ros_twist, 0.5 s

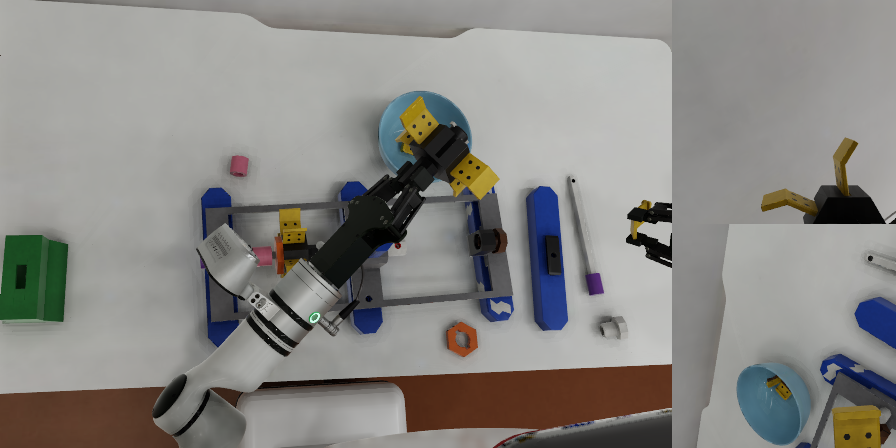R 296 -306 251, 44 53 -73, -71 -29 -64, 30. L 332 14 330, 69 -69 22, -49 -22 85, 22. Camera 153 197 892, 23 -17 -96, -5 -98 17

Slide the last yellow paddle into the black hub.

right_twist: {linear: {x: 0.032, y: 0.086, z: 0.068}, angular: {x: 0.39, y: -0.01, z: -0.21}}
right_gripper: {position: 0.023}
left_twist: {linear: {x: 0.000, y: 0.000, z: 0.000}, angular: {x: 0.00, y: 0.00, z: 0.00}}
left_gripper: {position: 0.000}
